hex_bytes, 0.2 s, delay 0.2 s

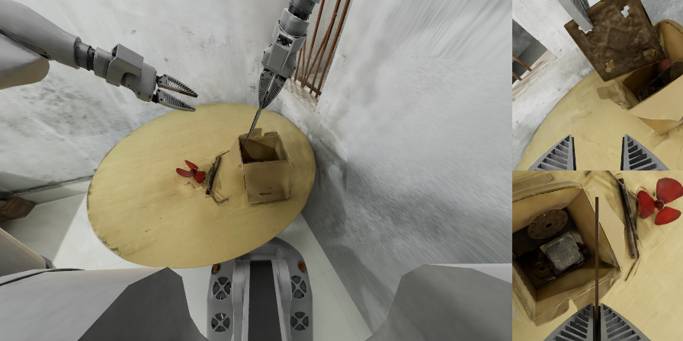R 28 245 529, -29 95 13, -91 -32 27, 3. L -233 239 531, 75 58 32, -10 58 -81, 45. Base. Head 0 50. Camera 598, 0 76 65, 100 -1 0

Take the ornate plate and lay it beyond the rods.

80888385F6DE7EC9E2FFF8047FB7FD80580180A9F9800800800800800
